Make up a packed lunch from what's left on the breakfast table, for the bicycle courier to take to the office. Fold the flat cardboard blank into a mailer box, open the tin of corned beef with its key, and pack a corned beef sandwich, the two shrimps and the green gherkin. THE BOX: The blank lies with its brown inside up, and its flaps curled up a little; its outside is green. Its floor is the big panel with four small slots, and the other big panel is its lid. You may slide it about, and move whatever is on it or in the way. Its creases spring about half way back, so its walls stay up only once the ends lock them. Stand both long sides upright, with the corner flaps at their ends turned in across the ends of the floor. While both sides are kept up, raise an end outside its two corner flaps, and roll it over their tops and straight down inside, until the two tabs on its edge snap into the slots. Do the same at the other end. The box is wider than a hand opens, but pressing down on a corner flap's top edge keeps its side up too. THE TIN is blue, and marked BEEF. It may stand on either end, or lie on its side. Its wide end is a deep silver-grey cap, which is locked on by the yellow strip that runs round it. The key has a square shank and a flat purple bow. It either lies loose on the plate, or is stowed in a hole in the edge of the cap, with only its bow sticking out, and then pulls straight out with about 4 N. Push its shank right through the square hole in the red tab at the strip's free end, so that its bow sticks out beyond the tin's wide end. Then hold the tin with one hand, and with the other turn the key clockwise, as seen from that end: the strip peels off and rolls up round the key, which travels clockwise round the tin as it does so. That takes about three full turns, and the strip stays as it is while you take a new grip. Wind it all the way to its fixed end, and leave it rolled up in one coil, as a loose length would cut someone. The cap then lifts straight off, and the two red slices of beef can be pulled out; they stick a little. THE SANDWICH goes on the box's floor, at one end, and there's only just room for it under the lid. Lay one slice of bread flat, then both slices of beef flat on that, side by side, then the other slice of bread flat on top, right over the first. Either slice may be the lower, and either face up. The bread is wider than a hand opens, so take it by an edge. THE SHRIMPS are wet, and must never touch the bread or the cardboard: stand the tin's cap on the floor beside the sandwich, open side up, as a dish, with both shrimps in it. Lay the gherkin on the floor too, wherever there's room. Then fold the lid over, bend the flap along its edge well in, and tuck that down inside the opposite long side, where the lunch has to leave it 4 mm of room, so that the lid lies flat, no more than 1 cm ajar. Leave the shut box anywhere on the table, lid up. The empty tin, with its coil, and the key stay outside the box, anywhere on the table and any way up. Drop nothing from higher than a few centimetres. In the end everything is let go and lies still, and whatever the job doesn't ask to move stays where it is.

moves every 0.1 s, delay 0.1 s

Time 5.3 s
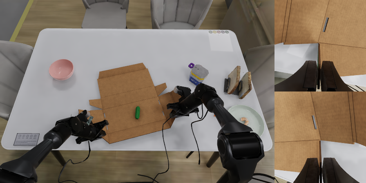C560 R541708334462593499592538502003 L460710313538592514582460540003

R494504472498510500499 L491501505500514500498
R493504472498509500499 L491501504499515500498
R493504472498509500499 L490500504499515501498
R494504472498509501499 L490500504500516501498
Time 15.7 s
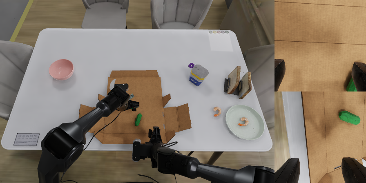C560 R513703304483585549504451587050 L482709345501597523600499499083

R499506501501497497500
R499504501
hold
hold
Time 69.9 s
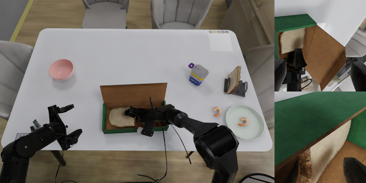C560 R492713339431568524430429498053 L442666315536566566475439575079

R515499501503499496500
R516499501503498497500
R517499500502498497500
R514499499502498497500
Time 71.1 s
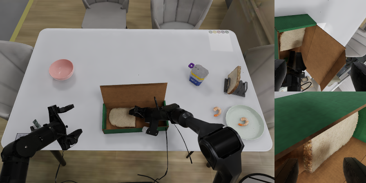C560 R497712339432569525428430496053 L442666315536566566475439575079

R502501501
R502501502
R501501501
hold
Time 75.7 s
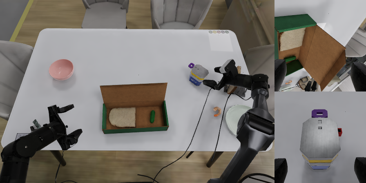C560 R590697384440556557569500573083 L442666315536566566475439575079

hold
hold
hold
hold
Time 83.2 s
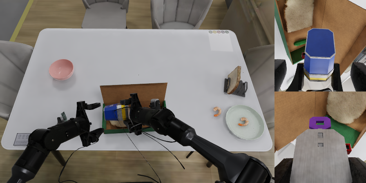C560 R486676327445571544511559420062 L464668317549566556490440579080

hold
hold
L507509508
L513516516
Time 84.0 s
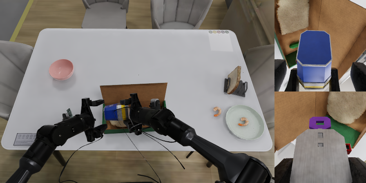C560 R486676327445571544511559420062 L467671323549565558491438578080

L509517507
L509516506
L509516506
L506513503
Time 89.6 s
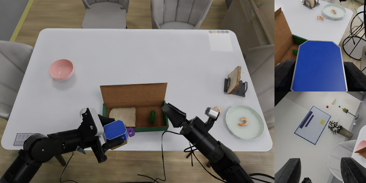C560 R519631310429481568522585547046 L483647297578552533537504407053

R479530479508485487494 L507473475531525503490
R479531479507485488500 L507473475531525503490
R480533479505485488494 L507472472534527503490
R482534480503485489495 L506470470537529502490
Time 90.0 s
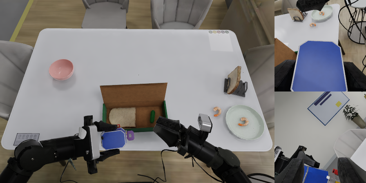C560 R512633296413479545519570569038 L483642289582550528506541409053

R483535481501485490494 L506471469537528501490
R483535481500485490500 L506473471535526500490
R489530497496492493500 L506479482521516498490
R494525512492500496500 L507485491509509496490
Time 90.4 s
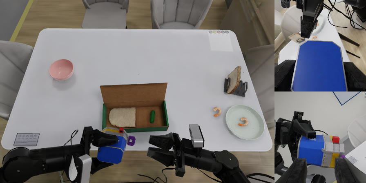C560 R507638282404483520507557582032 L482636280586546522476573436053

R497521522489505498500 L508488498500504495490
R498520527487507499500 L509490500498502494490
R498519527487507499500 L509490501497501494490
R498519527487507499500 L509490502497501494490
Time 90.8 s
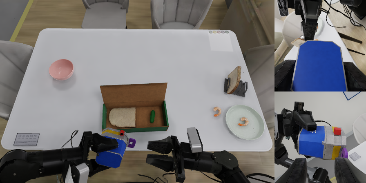C560 R507639280402485516505555583032 L482635278586546520472577443053

R499516525489507499500 L508491502497501494490
R500510519492506499500 L506493503498500496490
R500505511496504499500 L504496503
R500502504 L502499504
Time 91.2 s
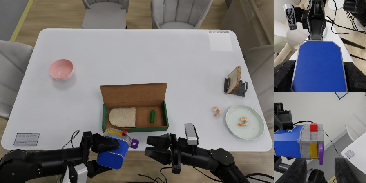C560 R506643285403488523510562578032 L484632277589541519476578443053

L501501502
hold
hold
hold
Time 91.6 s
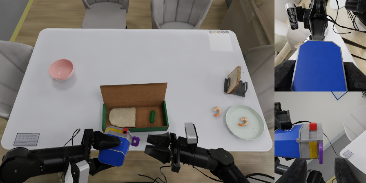C560 R506643286404488524511563577032 L484632279589542519476578442053

hold
hold
R488501502501499502500
R476502505501499503500
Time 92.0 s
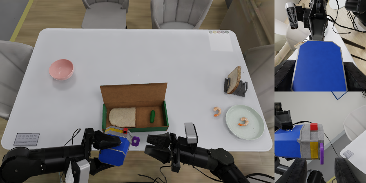C560 R506643286403488523510563577032 L484632279589542519476577441053

R474501508502501503500
R477498509502503502500
R486494505503502501500
R494491501504500501500
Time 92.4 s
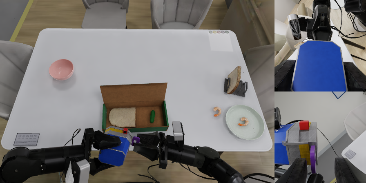C560 R497646288404488524510566574032 L484632279589542519476577441053

R498490497505499501469
R500490495505498502469
R501493497505499501484
R502495500504500500500 L500498497
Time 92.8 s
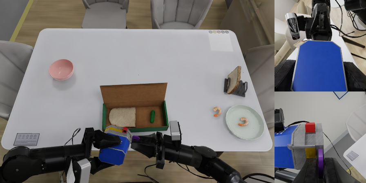C560 R496645288404486523509566575005 L484633279588543520476577441053

R502496500503500500500 L500499497
R501496500 L500499497
R506497499 L500499497
R510498498 L500499497
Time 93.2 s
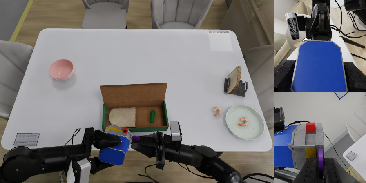C560 R496645288403486522509564576005 L484632279588542520476577441053

R515500497 L500500498
R517502497 L499501498
R515502498 L499501499
R513502499 L499501499
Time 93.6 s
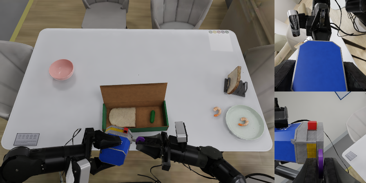C560 R500645287403486521508562578005 L485632279589541519477577441053

R511502499 L499502500
R511503500 L499502500
R510503500 L499502500
R508503497 L500501502
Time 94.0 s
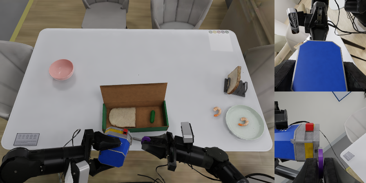C560 R504645288404486524510562578005 L484632278589542518476577441053

R507503493 L501500505
R504502493498498501497 L501499506
R501502494498498501497 L501499505
R499502495498498501497 L501499505
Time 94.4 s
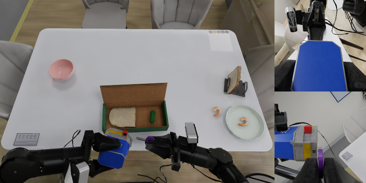C560 R507645287404486524511562578005 L484632277589542518475577441053

R499502496497498501497 L501500504
R499502496497498501497 L500500502
R499502497497498501497 L500501502
R499502497
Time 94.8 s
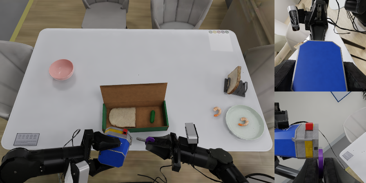C560 R507645287404486524510563577005 L484632278589542519476577441053

R499501498
hold
hold
hold
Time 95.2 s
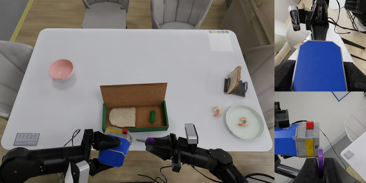C560 R507645286404486524509563577005 L484632278589542519476577441053

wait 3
R507504515511508495497 L504507508484495498490
R515509529521516490497 L507514517470488496490
R521512538530522485497 L507517521462484495490
R524515540533523482497 L507519522460483495490
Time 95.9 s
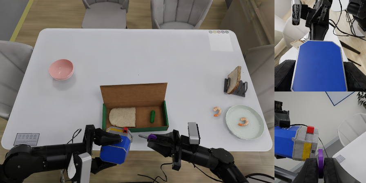C560 R509646291406486530519552583005 L485634281589543518483567427053

R525517539533522479497 L506519524459482494490
R526518538532522477497 L505518523458480493490
R526518534531520474497 L504517521459481493490
R526519532531519473497 L503516518461482493490
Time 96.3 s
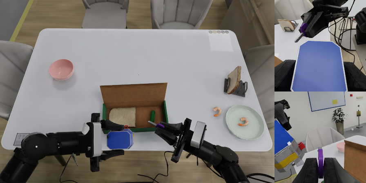C560 R517649302412490547546512588005 L488641291587546517504527404053

R524519528531516471497 L502517517460481492490
R523519526530514470497 L502518517458480492490
R520519523530512469497 L501519517456480491490
R518519520529510468497 L500519516456480491490
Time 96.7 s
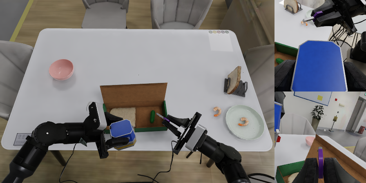C560 R524654310419496558556466576005 L488648299586547518529483406053

R515519517529507467497 L499518513459481491490
R512519514528505466497 L499516509461483492490
R508519511528502466497 L499516508460482491490
R505519508528500466497 L498516507458481490490
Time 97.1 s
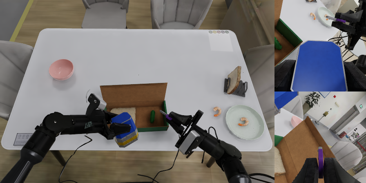C560 R527660315422504563540427555005 L488656308585549521549444433053

R500518506528497466497 L497517507457480489490
R496518503528495466497 L497517506456481488490
R491518499528492467497 L497515503459482488490
R487518496529489468497 L498513500461484489490
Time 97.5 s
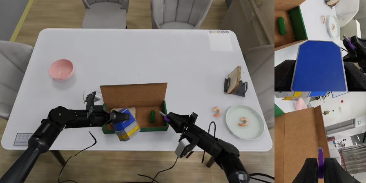C560 R527665316422512562507404528005 L486665317583550524554418480053

R483517493529486469497 L498513499461484488490
R480517490529484470497 L497513498459483487490
R477517486529482472497 L497512497460483486490
R475516484530481473497 L497510495462485486490
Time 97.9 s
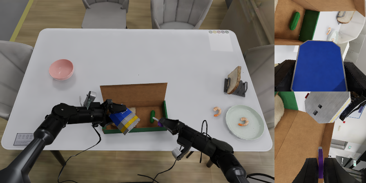C560 R521670314417520553474404495005 L483673324581552527544415530053

R473515480531479475497 L497510494462484486490
R472514477531477476497 L497510494460483485490
R482509485521484484497 L501502488471491487490
R492504493512492491497 L506493481484499490490
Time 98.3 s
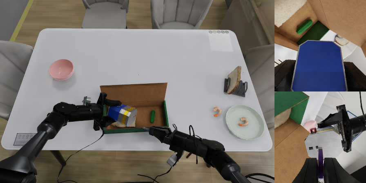C560 R512675307412526539457420458005 L479682330579554530520431570053

R498500499506497496497 L509486476493506492490
R500499500504499497497 L511483474496509493490
R500498500503499498497 L511483473497510493490
R500498501503499498497 L511483473497510493490
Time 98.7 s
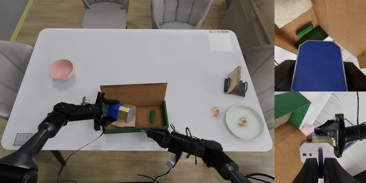C560 R511676306411528537456424452005 L478683331578554531514436575053

R500498500503499498497 L511484474497510494490
L509485478498508495490
L507489483498507496490
L505495487498506497490
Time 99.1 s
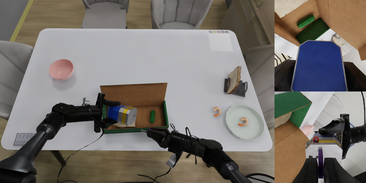C560 R511676306412529537455426450005 L479680328581551528514436576053

R500498500 L504499491498504499490
L502500495
hold
hold
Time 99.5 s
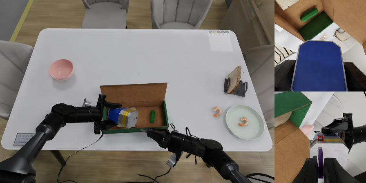C560 R511676306412529537455426450005 L480679325583551524516437576053

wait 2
R494501503
R489502505499501501497
R491502506
R492503508498502501497
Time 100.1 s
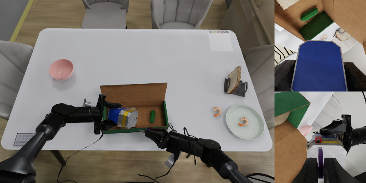C560 R509676306411529536455427448005 L480679325583551524516437576053

R492504507
R491504506
R493503506
R493502506499501502497
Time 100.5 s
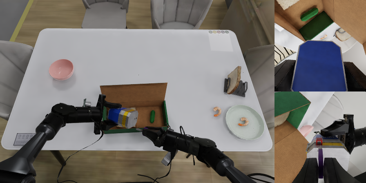C560 R506677308412529537455427449005 L480679325583551524516437576053

R492502505
R492502505
R494501504
R496500502
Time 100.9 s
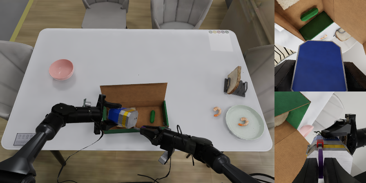C560 R504678309412528537455426450005 L480679325583551524516437576053

R498500501
hold
hold
hold
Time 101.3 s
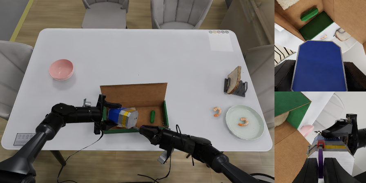C560 R503678309412529538455426450005 L480679325583551524516437576053

R499498500
R499498500
R499498499
R499499499
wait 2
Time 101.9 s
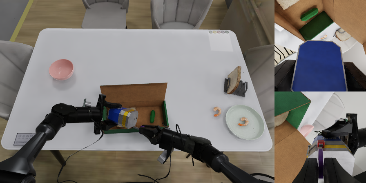C560 R503678310412528538455426450005 L480679325583551524516437576053

hold
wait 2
R499500500
R498501501
R497502501500501501497
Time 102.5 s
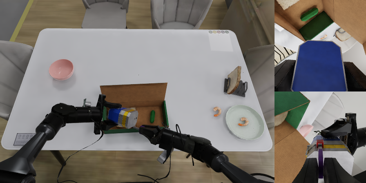C560 R503678309412528537456425450005 L480679325583551524516437576053

R496502502
R497501501
hold
hold
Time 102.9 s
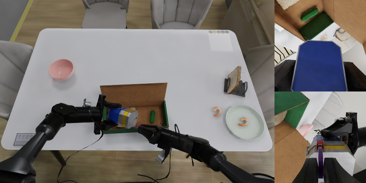C560 R502678310412527538456425450005 L480679325583551524516437576053

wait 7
R501502500
R502503500500501501497
R502503500
hold
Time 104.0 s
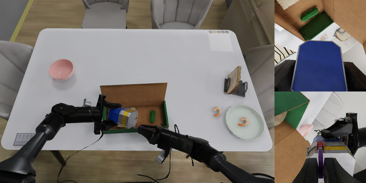C560 R502679310412527539456425451005 L480679325583551524516437576053

hold
R499498499
hold
hold
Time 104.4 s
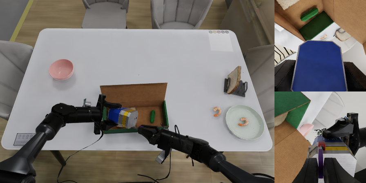C560 R502679310412526539456425451005 L480679325583551524516437576053

hold
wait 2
R499500501
R498500502
R497500502
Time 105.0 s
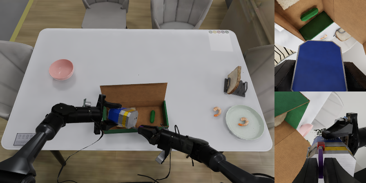C560 R502679310412526539456425451005 L480679325583551524516437576053

R496499503
R497498502
R497498502
R498497502
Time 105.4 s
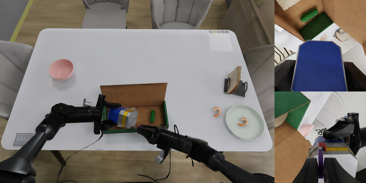C560 R502680310412526539456424452005 L480679325583551524516437576053

R498497501
R498497501
R498497501
R498497501
R498497501
hold
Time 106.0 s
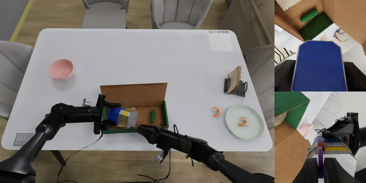C560 R501679311412526539457425451005 L480679325583551524516437576053

hold
R501502500
R501502500
R501502500
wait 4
R498502501
R495503502
R494503503
